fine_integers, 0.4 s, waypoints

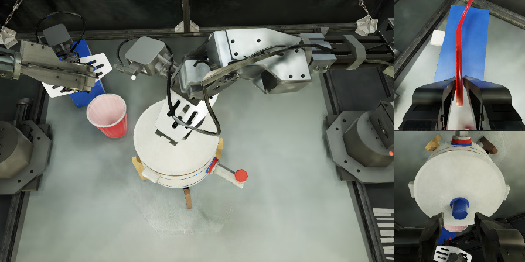R -51 11 287, 17 30 -94, -86 51 1, 42. L 167 275 117, 56 32 -77, 50 -86 1, 8. Camera -317 -14 778, 44 -1 -90, -3 -100 0
-5093,1105,28674,-13948,24645,2535,4190,16676,27501,11739,-27073,-7382,-9833,810

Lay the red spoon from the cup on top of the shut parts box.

-5093,1105,28672,-13949,24648,2526,4248,16943,27648,10539,-26899,-7542,-9976,0
